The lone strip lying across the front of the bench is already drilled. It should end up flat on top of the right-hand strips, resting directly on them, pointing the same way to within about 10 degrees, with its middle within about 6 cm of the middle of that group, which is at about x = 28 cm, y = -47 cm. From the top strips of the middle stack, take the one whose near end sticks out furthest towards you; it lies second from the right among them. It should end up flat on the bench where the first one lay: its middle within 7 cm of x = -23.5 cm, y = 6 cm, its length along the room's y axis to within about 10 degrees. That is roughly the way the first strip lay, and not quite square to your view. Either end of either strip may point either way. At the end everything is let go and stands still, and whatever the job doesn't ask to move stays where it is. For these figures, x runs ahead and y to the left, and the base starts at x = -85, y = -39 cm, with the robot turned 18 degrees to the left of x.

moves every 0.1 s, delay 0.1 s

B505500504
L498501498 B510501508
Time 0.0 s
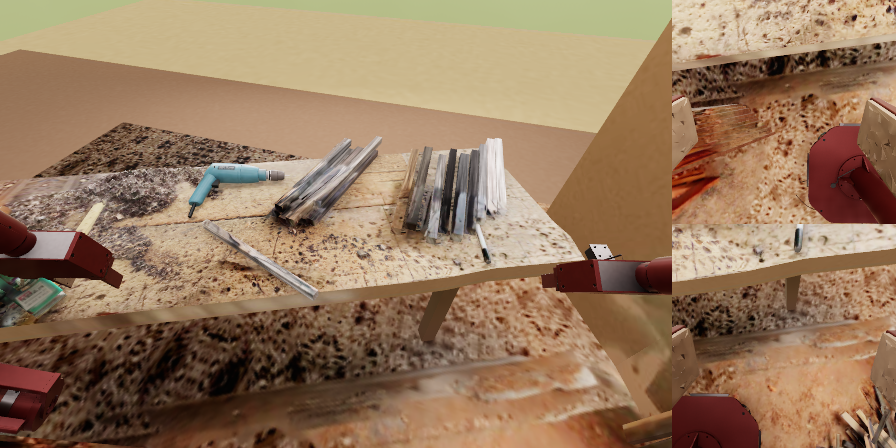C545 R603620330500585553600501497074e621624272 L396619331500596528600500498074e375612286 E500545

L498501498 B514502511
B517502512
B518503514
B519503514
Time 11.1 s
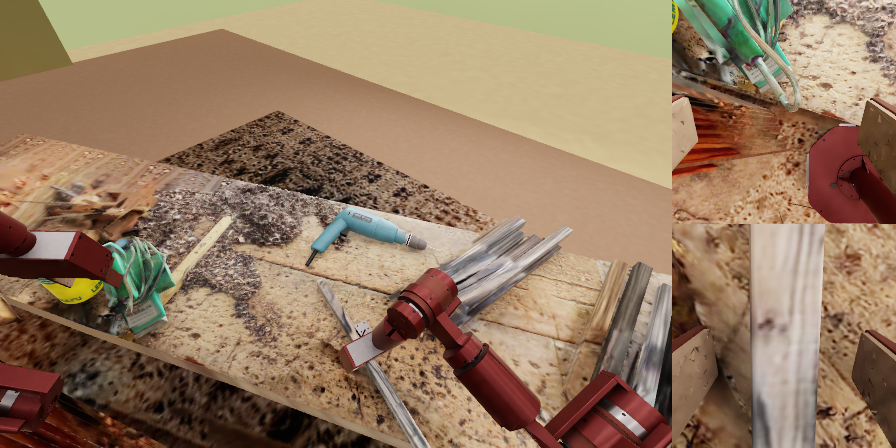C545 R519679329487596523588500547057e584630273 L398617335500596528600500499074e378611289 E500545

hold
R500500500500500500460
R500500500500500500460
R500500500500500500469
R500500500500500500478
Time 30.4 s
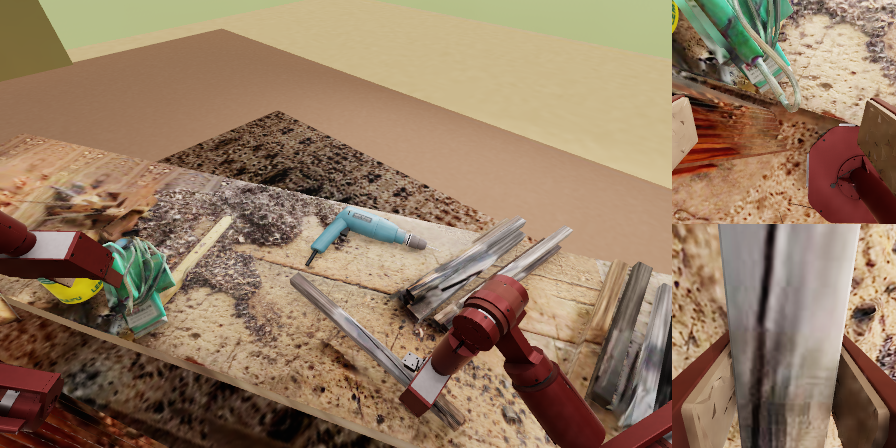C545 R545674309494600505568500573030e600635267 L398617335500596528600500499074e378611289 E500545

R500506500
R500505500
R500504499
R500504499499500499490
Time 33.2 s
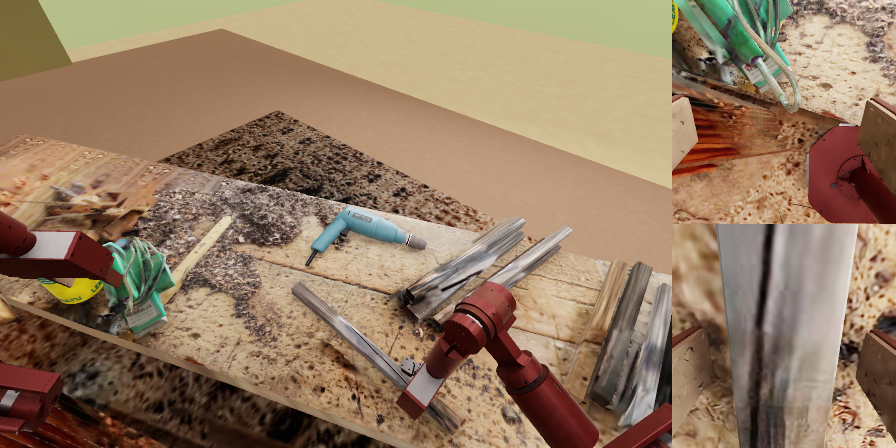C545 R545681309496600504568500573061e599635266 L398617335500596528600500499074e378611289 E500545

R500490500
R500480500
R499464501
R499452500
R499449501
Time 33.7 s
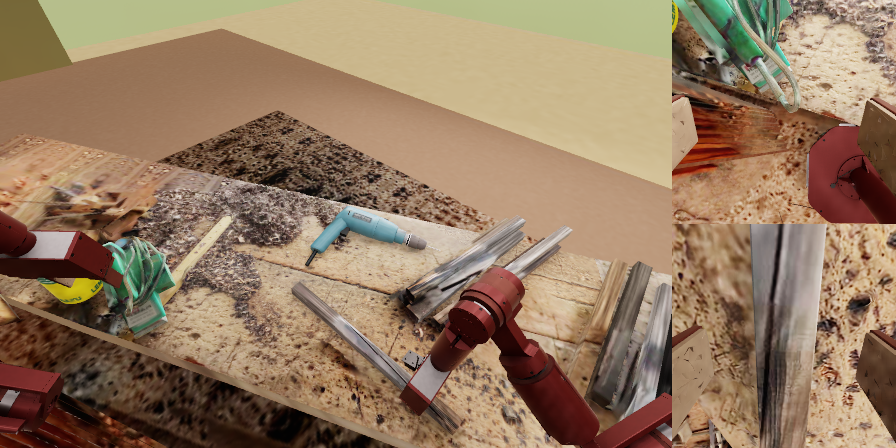C545 R545666308497600503568500573061e597632271 L398617335500596528600500499074e378611289 E500545

R499449501
R499471501
R499494501
R500500500
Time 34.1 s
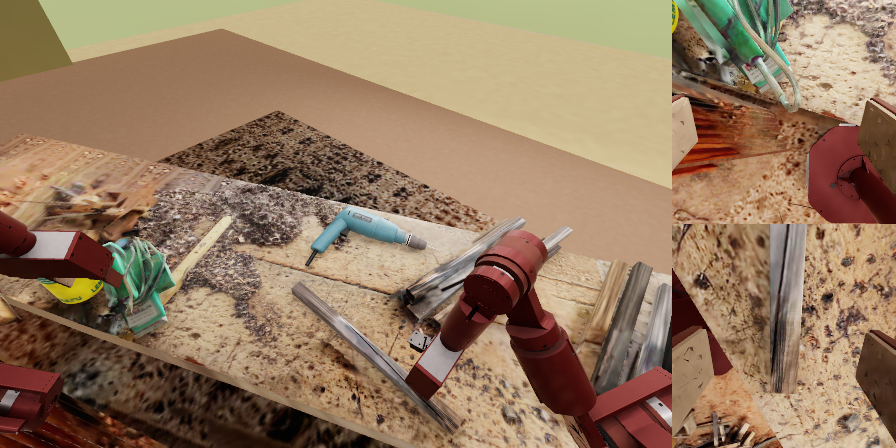C545 R545653309496600504568500573061e593628278 L398617335500596528600500499074e378611289 E500545

hold
hold
hold
hold
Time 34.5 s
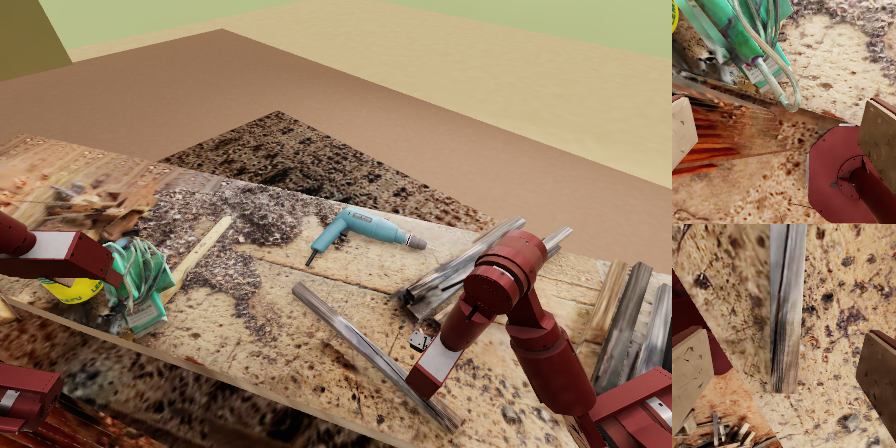C545 R545653309496600504568500573061e593628278 L398617335500596528600500499074e378611289 E500545

hold
hold
hold
hold
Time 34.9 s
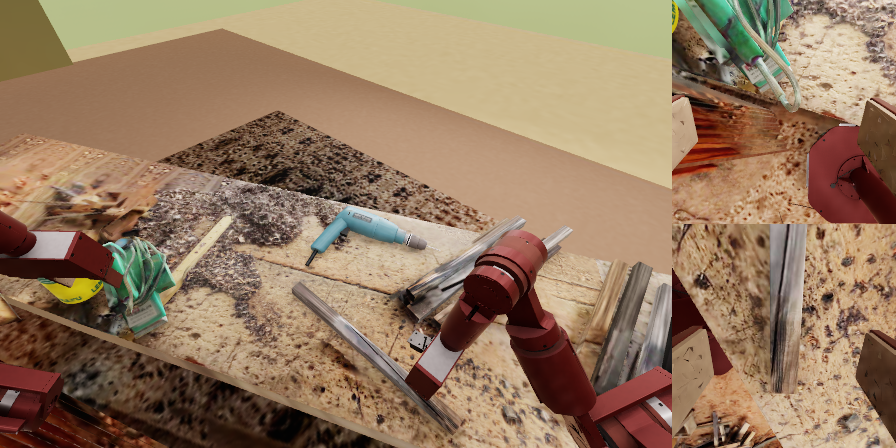C545 R545653309496600504568500573061e593628278 L398617335500596528600500499074e378611289 E500545

hold
hold
hold
hold
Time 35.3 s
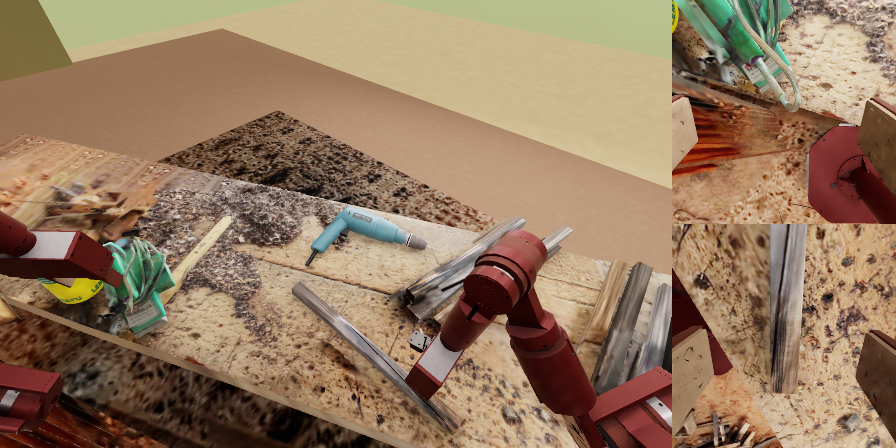C545 R545653309496600504568500573061e593628278 L398617335500596528600500499075e378611289 E500545

done
